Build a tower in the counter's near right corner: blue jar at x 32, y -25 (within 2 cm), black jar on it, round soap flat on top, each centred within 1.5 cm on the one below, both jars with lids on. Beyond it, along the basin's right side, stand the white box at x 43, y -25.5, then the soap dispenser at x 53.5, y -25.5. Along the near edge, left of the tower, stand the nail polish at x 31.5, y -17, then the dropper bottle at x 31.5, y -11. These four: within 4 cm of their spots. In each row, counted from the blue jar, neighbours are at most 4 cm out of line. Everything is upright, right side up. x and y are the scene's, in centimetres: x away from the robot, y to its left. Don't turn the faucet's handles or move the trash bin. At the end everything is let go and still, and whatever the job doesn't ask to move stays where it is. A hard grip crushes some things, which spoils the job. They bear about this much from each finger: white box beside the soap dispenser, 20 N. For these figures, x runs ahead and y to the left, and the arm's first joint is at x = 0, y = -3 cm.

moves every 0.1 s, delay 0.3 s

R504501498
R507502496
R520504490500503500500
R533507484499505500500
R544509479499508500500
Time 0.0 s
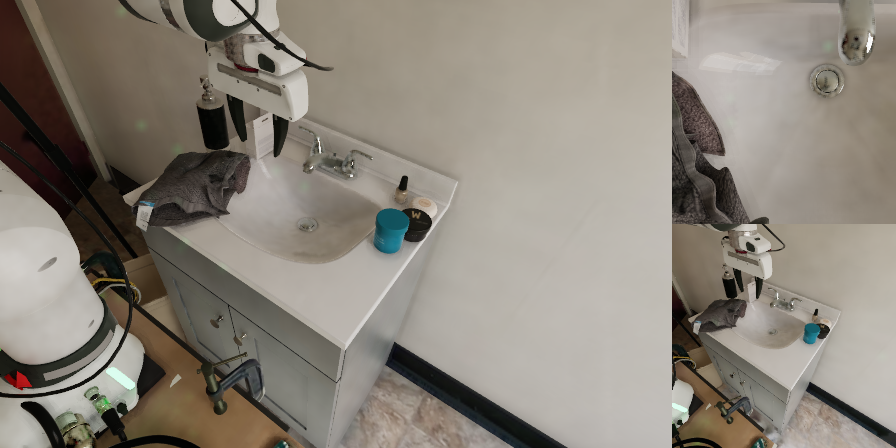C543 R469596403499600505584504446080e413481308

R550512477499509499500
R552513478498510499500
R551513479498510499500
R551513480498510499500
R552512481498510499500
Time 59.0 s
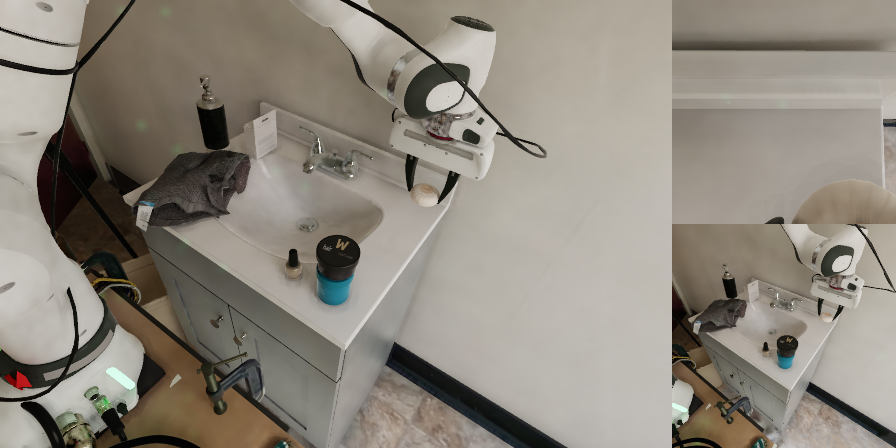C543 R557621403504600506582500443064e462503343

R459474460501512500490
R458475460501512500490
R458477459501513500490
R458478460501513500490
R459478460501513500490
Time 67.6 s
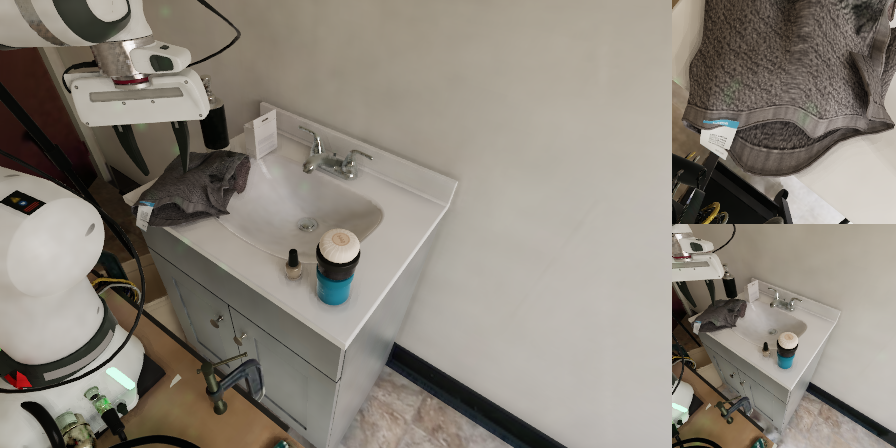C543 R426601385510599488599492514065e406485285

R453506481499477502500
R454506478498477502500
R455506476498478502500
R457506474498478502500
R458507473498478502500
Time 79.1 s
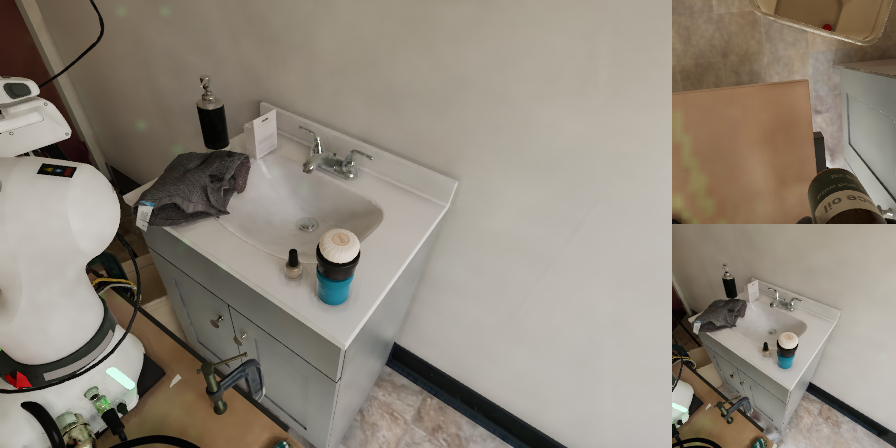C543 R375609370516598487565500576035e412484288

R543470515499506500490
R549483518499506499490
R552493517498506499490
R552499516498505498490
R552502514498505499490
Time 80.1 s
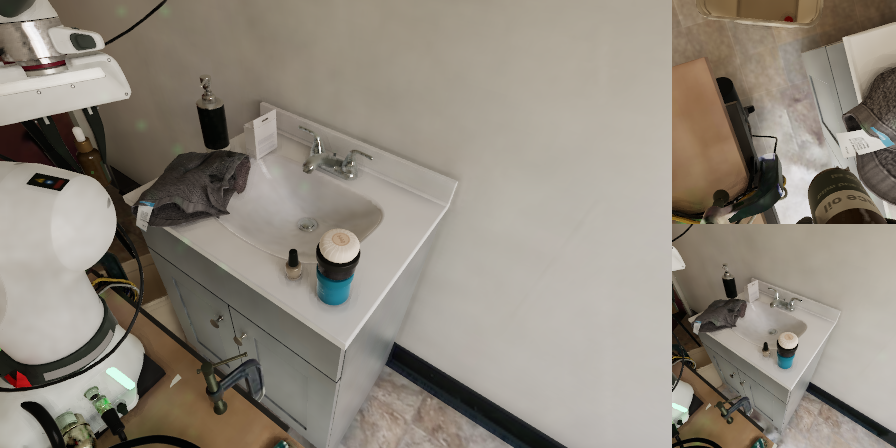C543 R402597381512598484578500562035e412486282

R553507503500505500490
R553507500500505500490
R553508497500504499490
R553508494500504499490
R552508492499504499490
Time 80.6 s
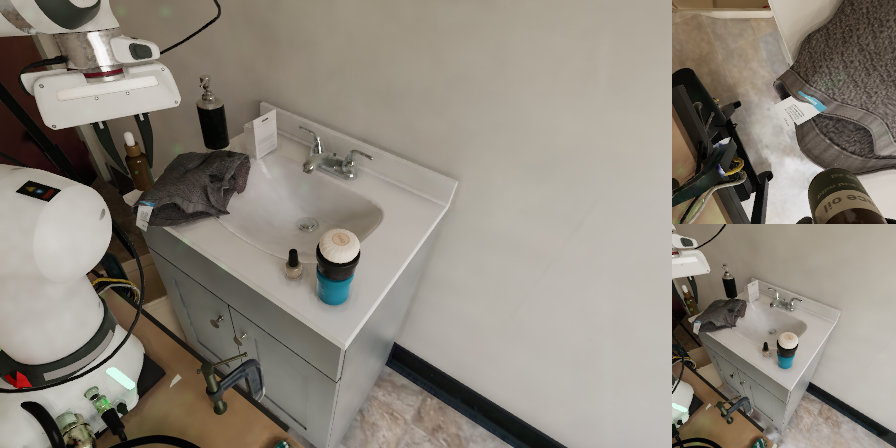C543 R420600384510598483584501555035e410485286

R552508489499505500490
R551508487499505500490
R550508485500505500490
R549508482500504499490
R548508479500504499490
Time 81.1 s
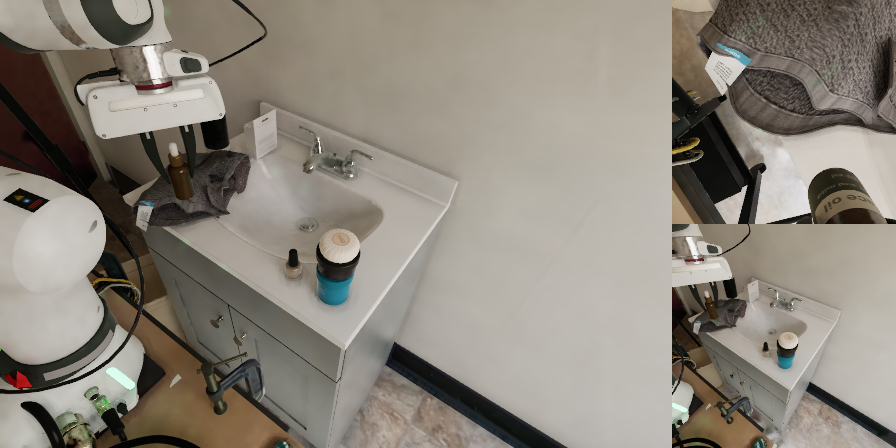C543 R437602382509598482588501548035e410484288

R547508476500504499490
R546508474500505500490
R545508472500505500490
R544509471500505500490
R542513472500503500490
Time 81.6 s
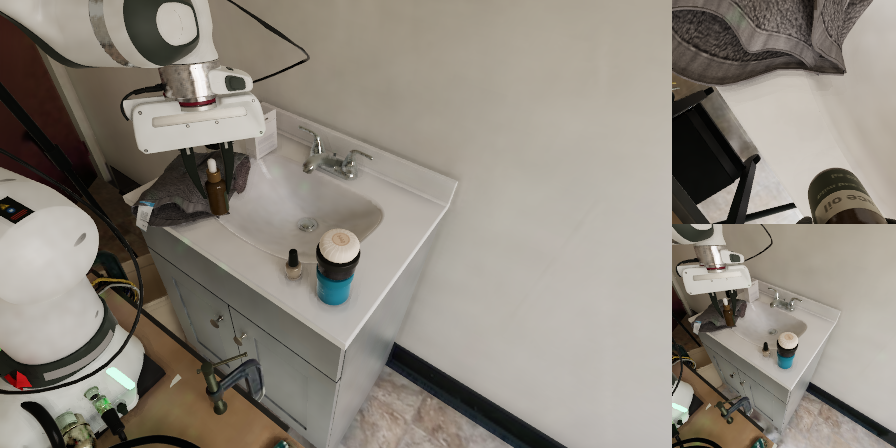C543 R456605374508598481592501539035e409483290

R540518472500503500490
R533525476
R525529481
R518529486
R512527491
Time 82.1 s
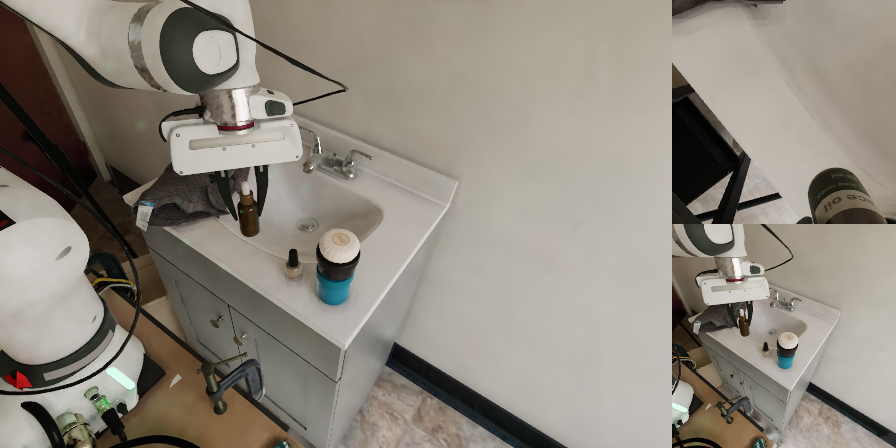C543 R470610365506598481595500531035e410483293

R508523495
R506520496
R505516497
R504514497
R504509497
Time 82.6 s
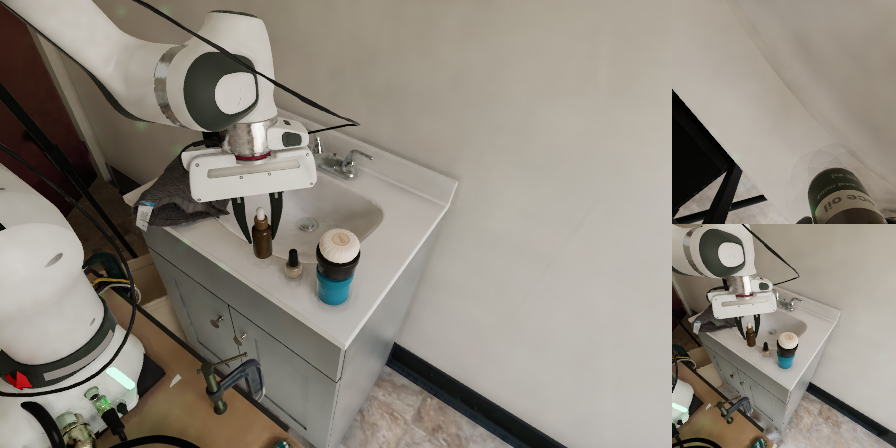C543 R474619362505598481595501531035e415481300

R504508496
R504507496
R504506497
R504506497
R503505497
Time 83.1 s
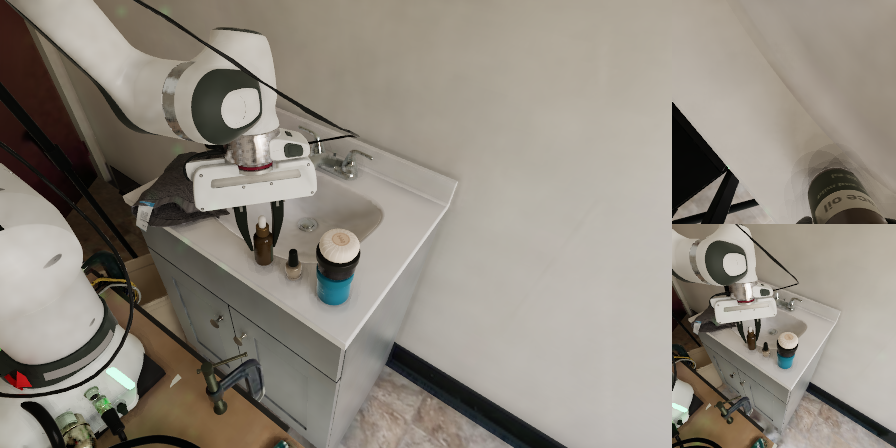C543 R474623362505598480595502532035e418481305

R503504497
R503503497
R503503497
R503502497
R503501496
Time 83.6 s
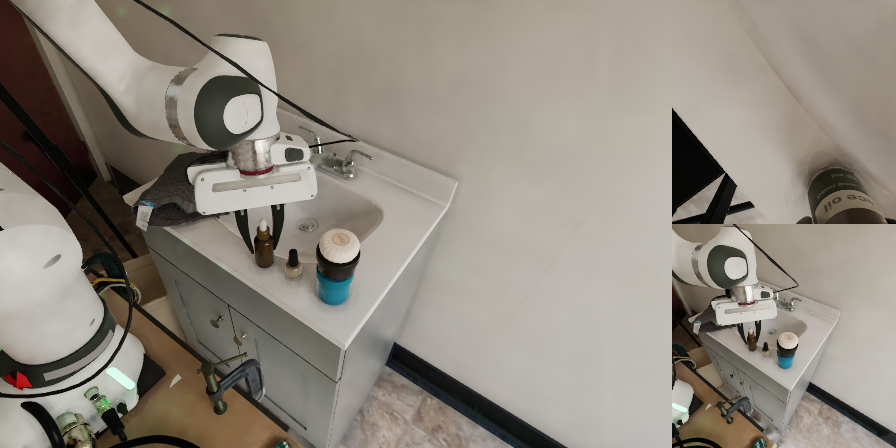C543 R474625362505598480595502532035e419481306

R503501496
R503501496
R502501497
R501501497
R500501498
R499501498
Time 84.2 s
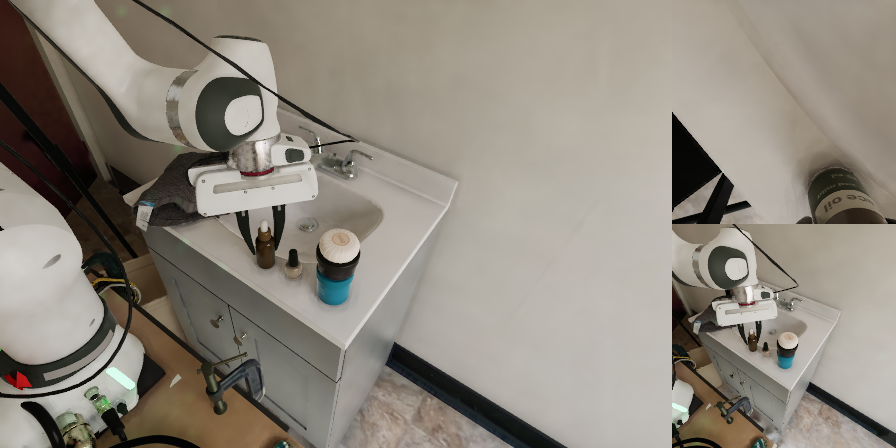C543 R475625362506598480595501533035e419481306

R498501498
R498501498
R498501499499500500530
R498501499499500500530
R498501499500500500525
R500500501500500500506
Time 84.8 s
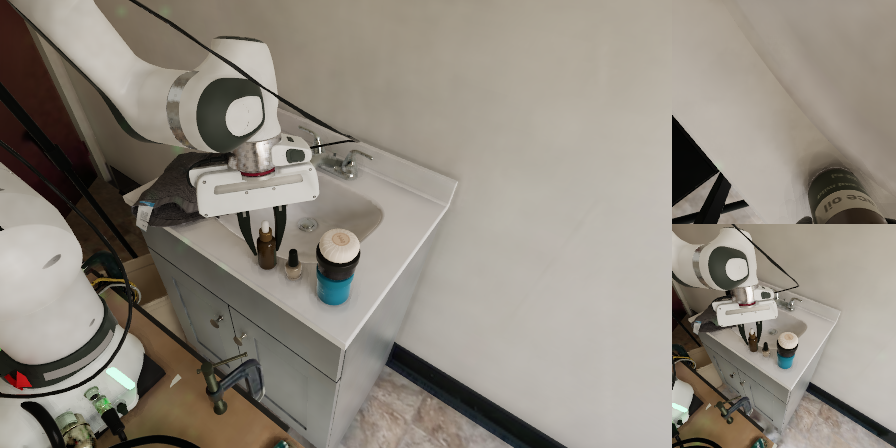C543 R476625361506598480595500533038e419481306

R502499502
R502498502
R502498502
R502494502
R502489502
R502475501
R500461500
R498449499
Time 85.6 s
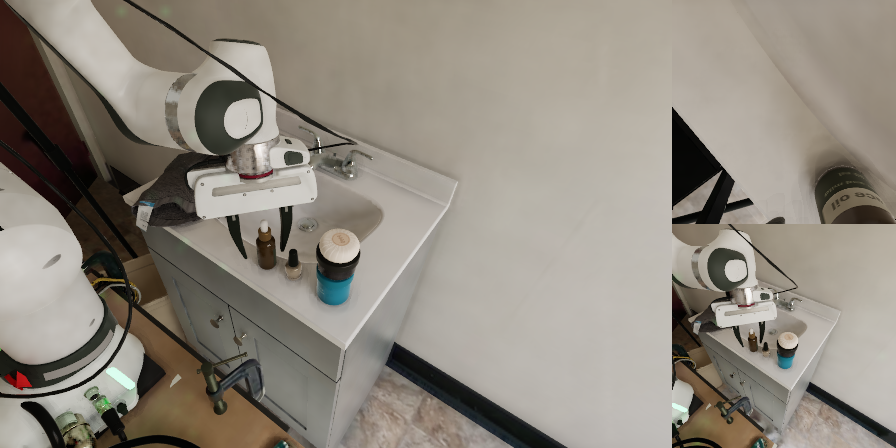C543 R475626361506598480595501533063e418481305

R495442500
R490441504
R486443506501499502500
R479452517501499503500
R474460527501500504500
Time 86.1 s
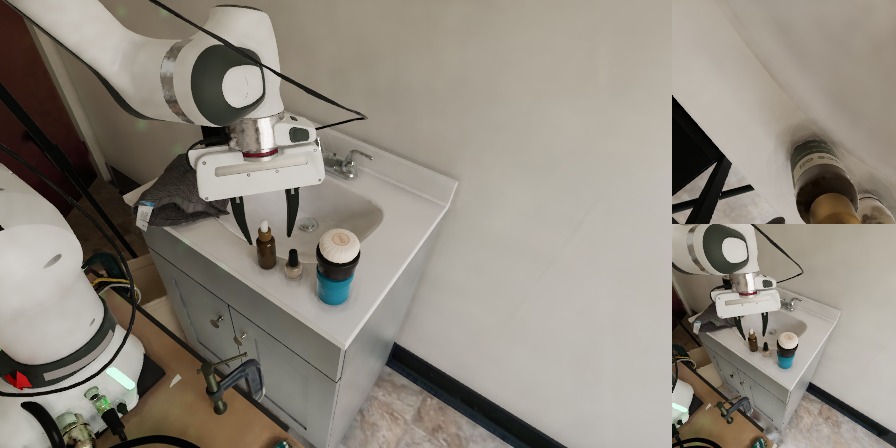C543 R478612361509597479595498531063e413482297

R469469536502501504500
R468475541502503504500
R467480544502505504500
R467483544501506505500
R468486545501507505517
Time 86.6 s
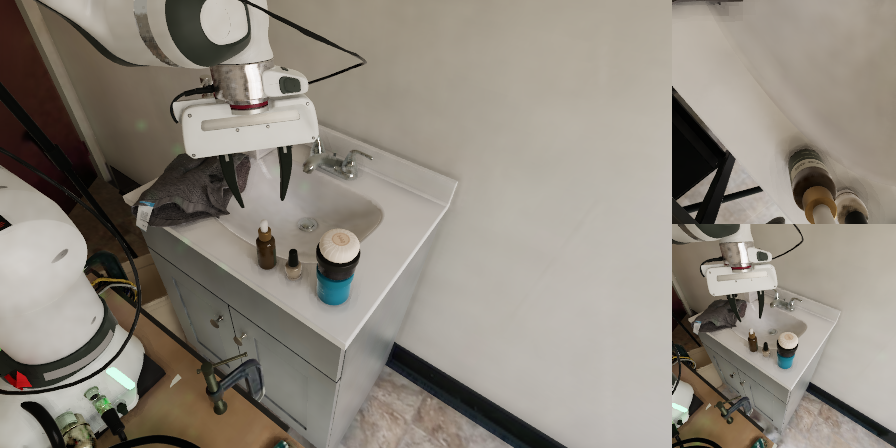C543 R473598370509598483595496530063e408483290

R469488546500507505517
R469490547500507505508
R468490548500507505500
R467491548500507505500
R467491548501507505500
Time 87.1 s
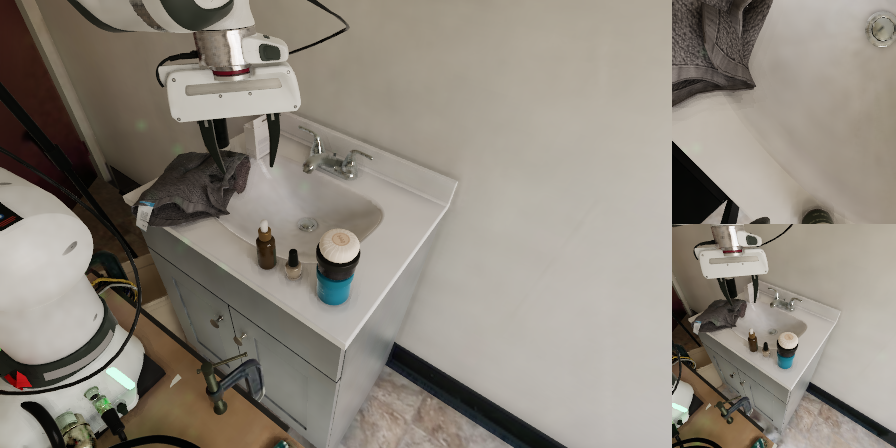C543 R465593385508599487597495523079e410482295

R467491548501507505500
R467491549501507505500
R467491549501507505500
R467491550501507505500
R466491550501507505500
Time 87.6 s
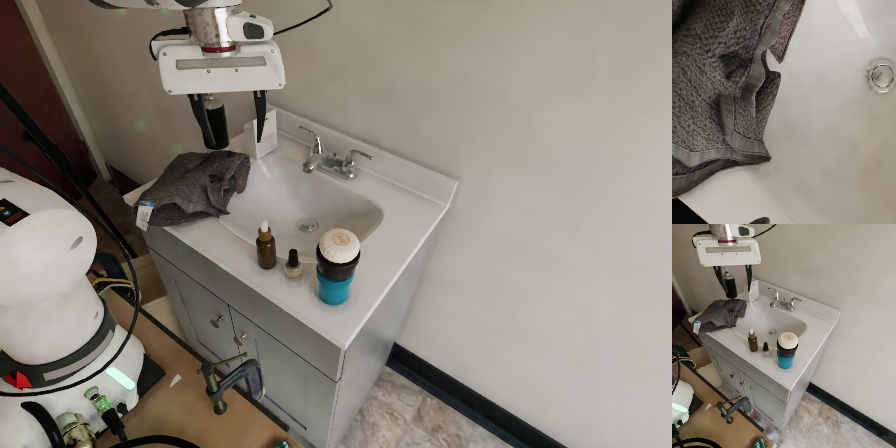C543 R457590402506599491599495514079e413481303

R466491550501507505500
R466491550501507505500
R466491550502507505500
R465491550502507505500
R465491550502506505500
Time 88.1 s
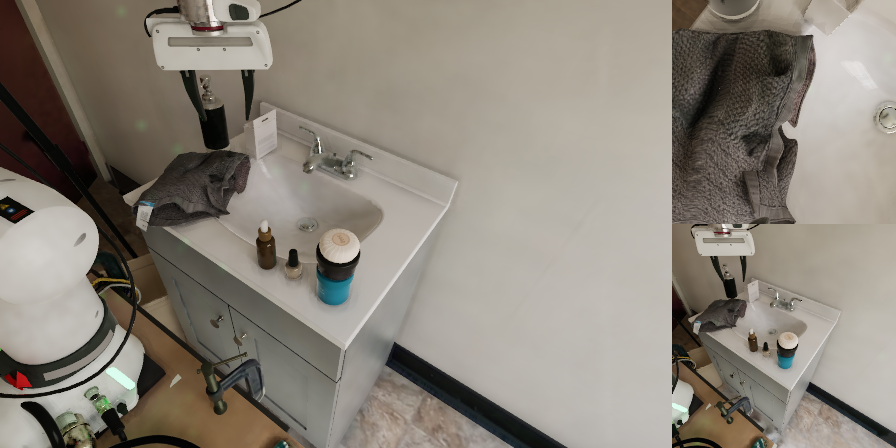C543 R450588417505600494600495506079e416480312

R464491550502506505500
R465491549502506505500
R471493537501505505500
R473493534500504505500
R474494530500503505500
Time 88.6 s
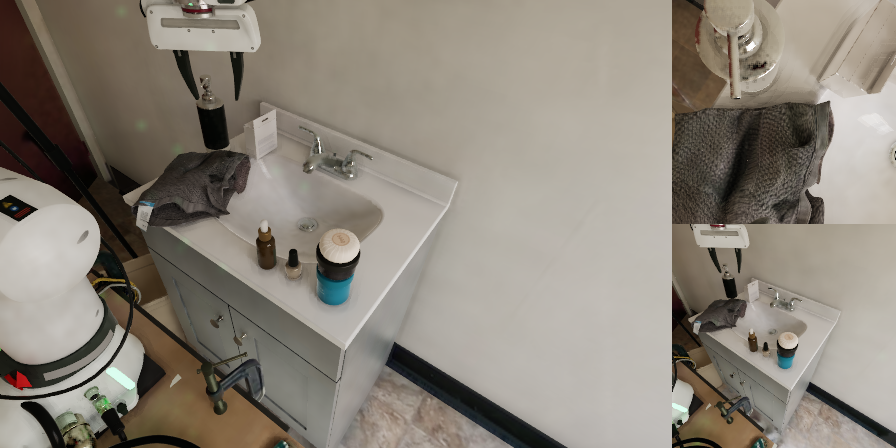C543 R442585433504600498600496497079e418481322

R474493528500502504500
R475493524499502504500
R476493520499501504500
R478494516498500504500
R480494513498500503500
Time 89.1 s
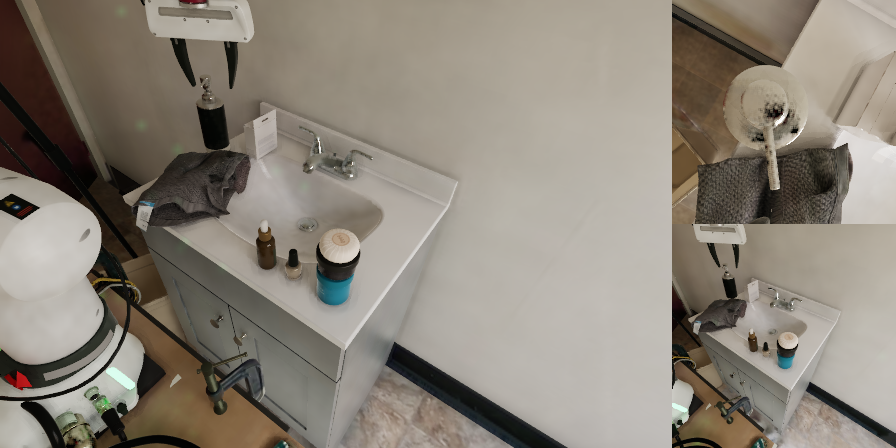C543 R437584445503600501600497492079e420483330

R480494511497500503500
R481493510497500503500
R481493509497499503500
R482493509497499503500
R483494506497499502500
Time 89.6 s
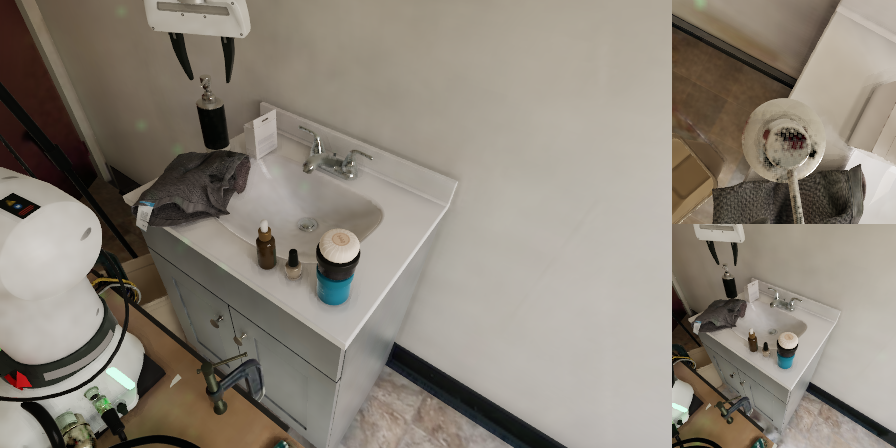C543 R434583450502600502599499490079e421484334

R484495503497499502500
R485495501497499502500
R486495499497499502500
R486494499497499502500
R486494498497499502500
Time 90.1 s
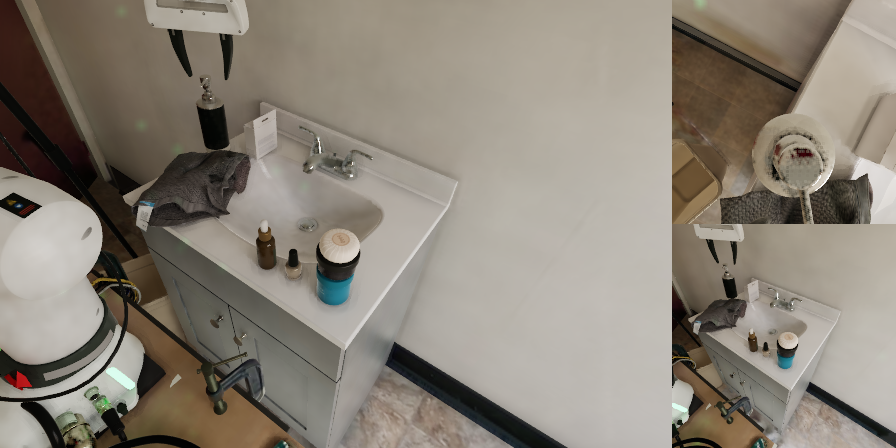C543 R433583453501600502599499490079e421484336

R487495499498499502500
R491497500
R495499500
R498501500
hold
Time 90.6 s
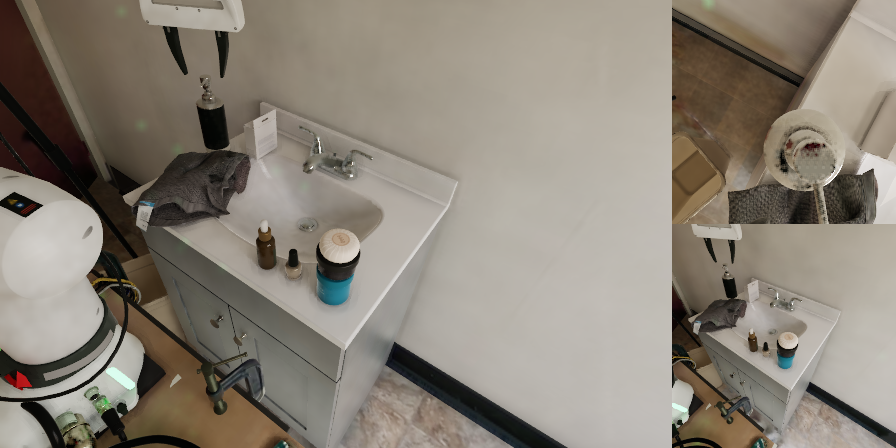C543 R430581452501600500600499491079e421485336

hold
hold
hold
hold
R502499500
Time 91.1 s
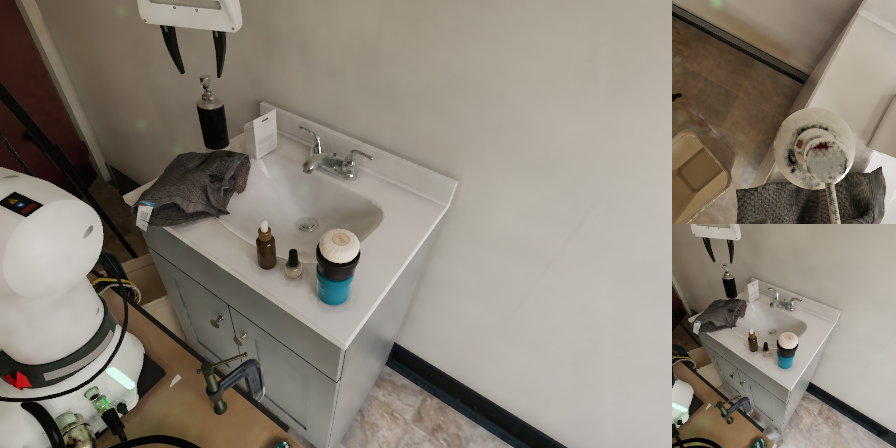C543 R429582452499600500600501491079e421485337

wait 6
R498502499
R496505499
R494519499
R493533499
R493547500
R493555502
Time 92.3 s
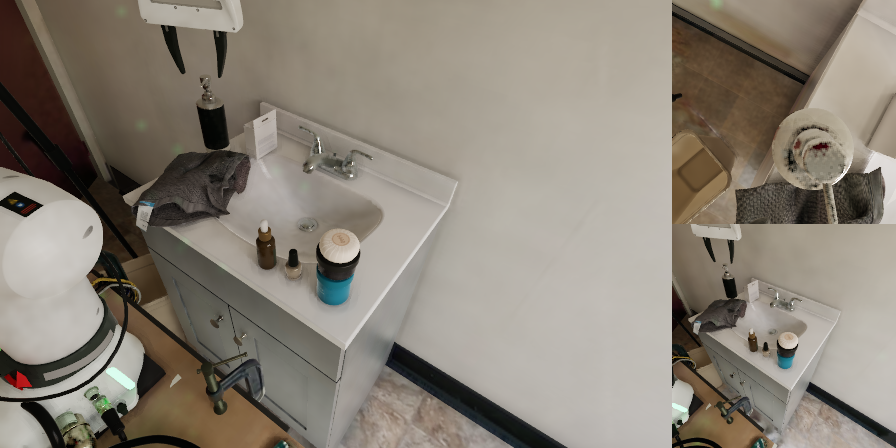C543 R430582452499600499600501491079e421485338

R495556507
R496554511
R498543516
R500533519501500497500
R501521522501501497500
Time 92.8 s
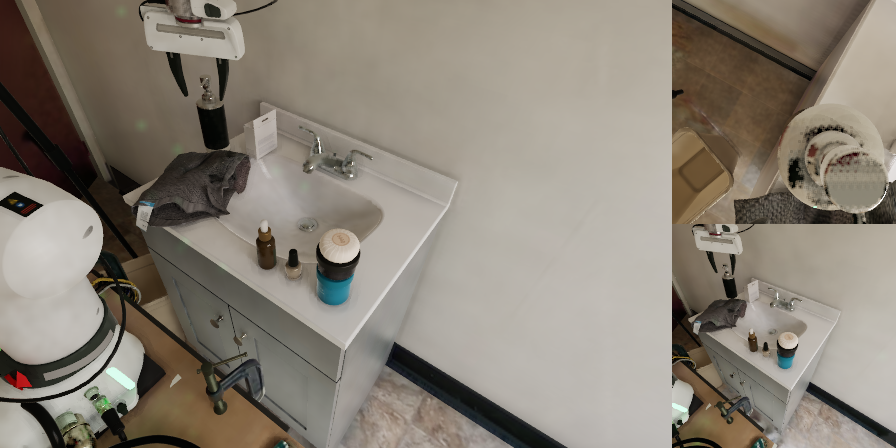C543 R428599453497600499600503491079e423487343

R502512526501501496500
R502506522501501496500
R501504516501501496500
R501503509501501496500
R501503505500501496500
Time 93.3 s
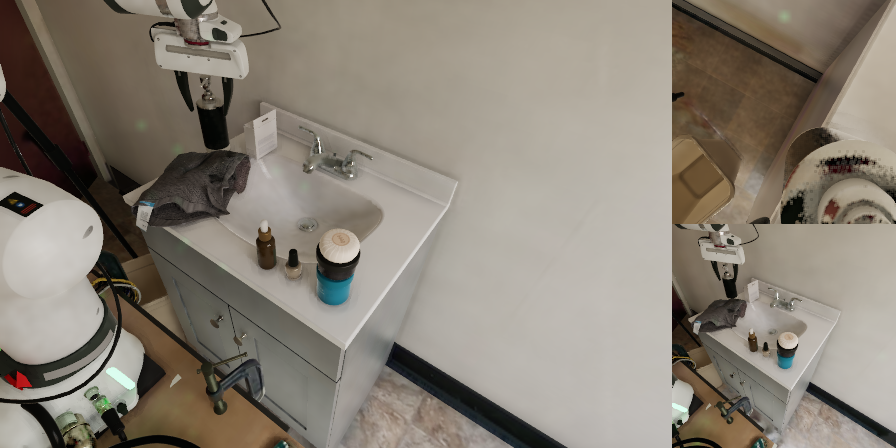C543 R428607459496600499600504491079e425491350

R500502504500501496500
R500502504500500496500
R500502503500500497460
R500502502500500498460
R501502501500500499460
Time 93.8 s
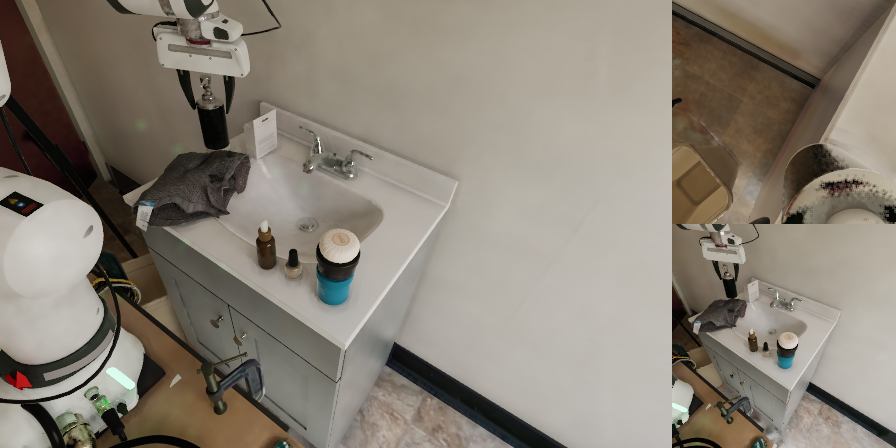C543 R428607460497600500600503491079e426492352

R502501501500500500460
R502501501500500500460
R502499499
R502496498
R503482495
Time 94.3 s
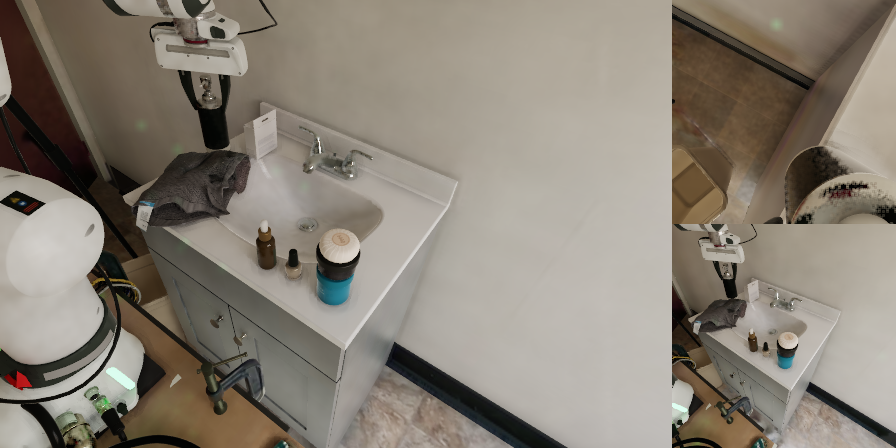C543 R428607461499600500600500491066e425492352

R504468492
R504453490
R503440489
R501436488
R499437488
R497452489
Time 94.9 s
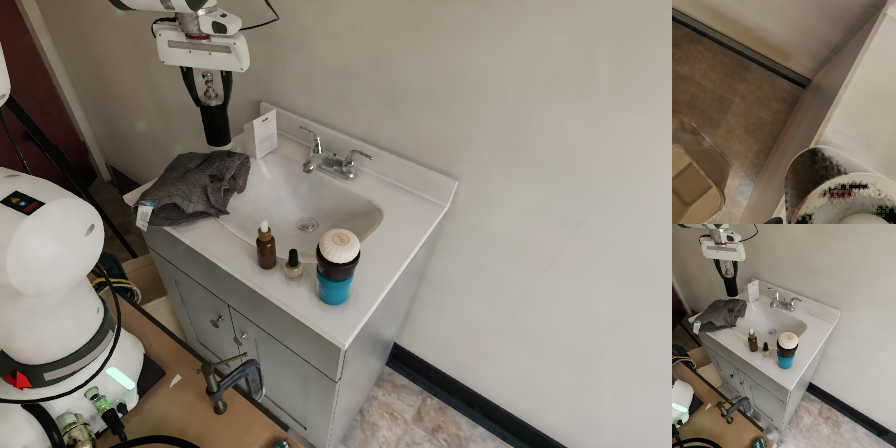C543 R430602461501600499599499490066e425491350

R495466490500499503490
R494478491500498504490
R493485492500498504490
R493487492500498504490
R493487492500498504490
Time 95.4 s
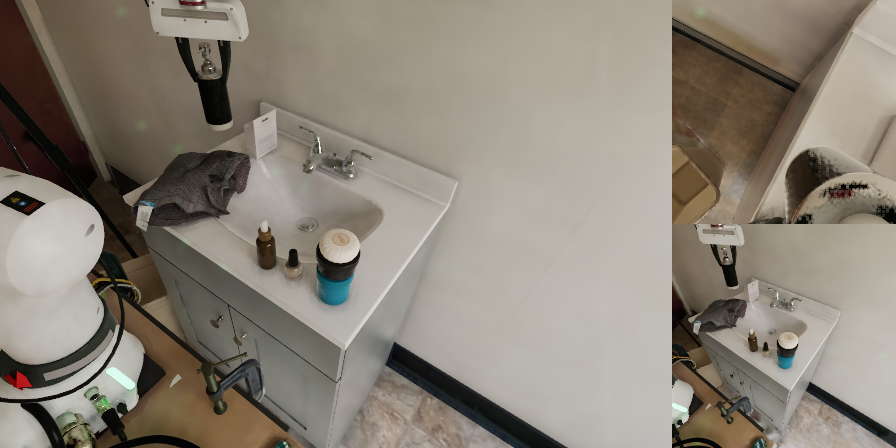C543 R431588460503600499599497489066e423488345

R493487492500498504490
R493487493500498504490
R495487493501499503490
R497489494
R498493495
R499499496
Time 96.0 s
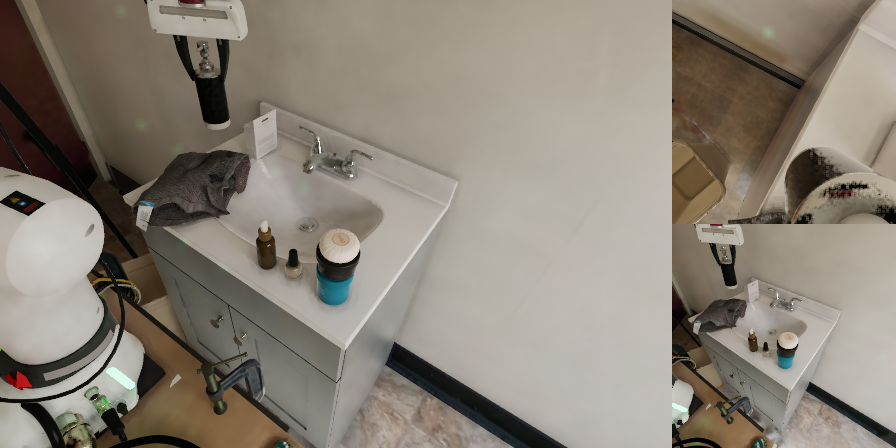C543 R430587459500600499600500490066e423488344

R499503497
R500505498
R500504500
R501502502
R501500503
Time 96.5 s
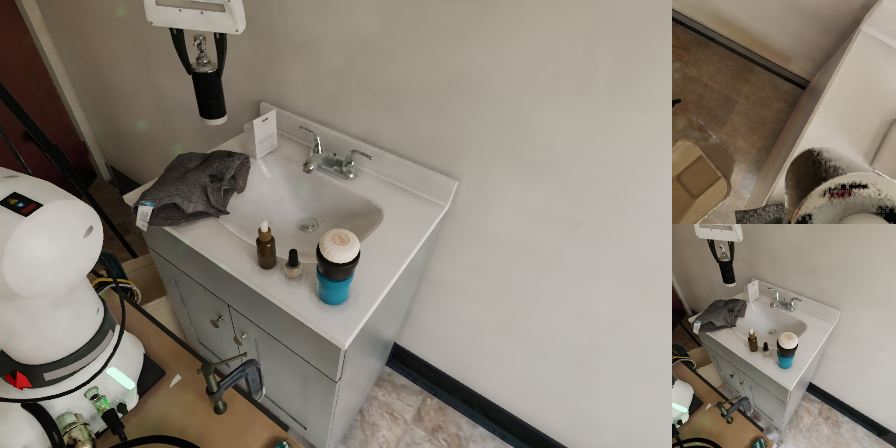C543 R430585457499600499600501491066e423487342

R500499504
R500499504
R500499504
R500500503
R500500502
hold
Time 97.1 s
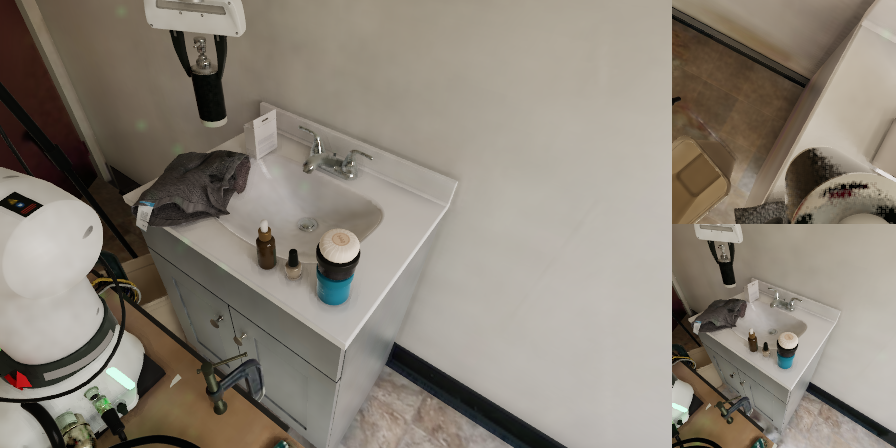C543 R430585457499600500600501491066e423487342

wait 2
R500499501
R500497501
R505487494
R510477488500501500490
R518475476499504500490
R525476464498505500490
R529484454498507500490
R530492449498508501490
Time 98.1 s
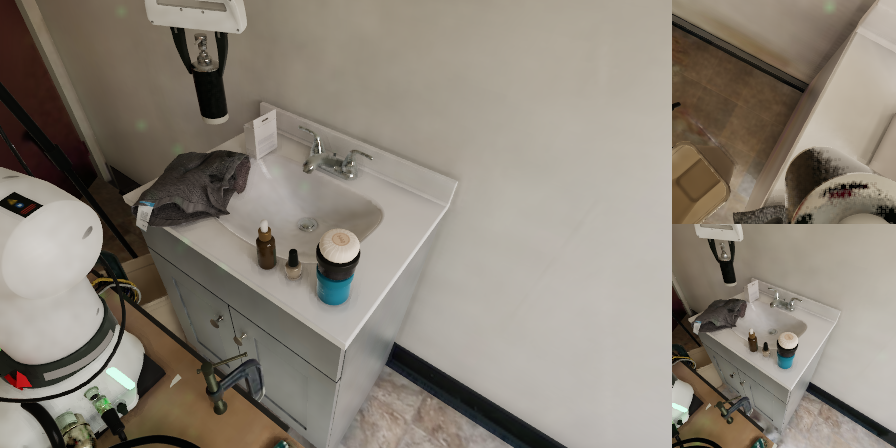C543 R431582458500600501599501490066e423486340

R530499447498509501490
R529502447498509501490
R528504448499509500490
R527505450500510500490
R527506452501510500490
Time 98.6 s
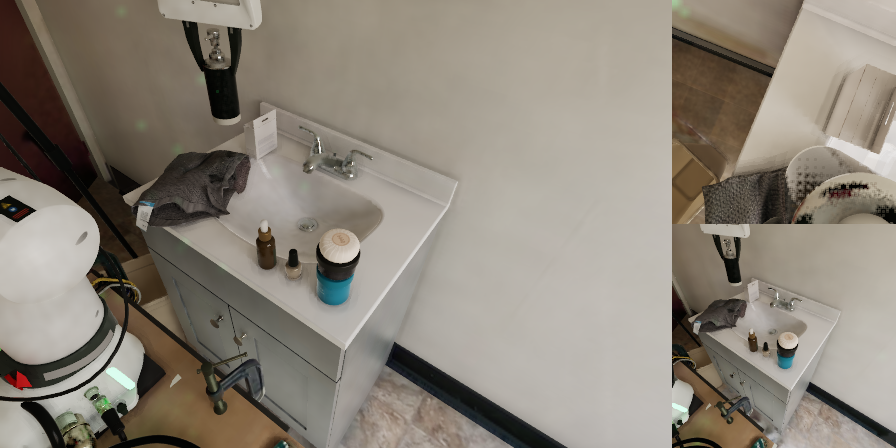C543 R443578444500600500597500478066e421483329

R528507453501511500490
R529507455501511500490
R530507456501511500490
R531507459501511501490
R532508460501511501490
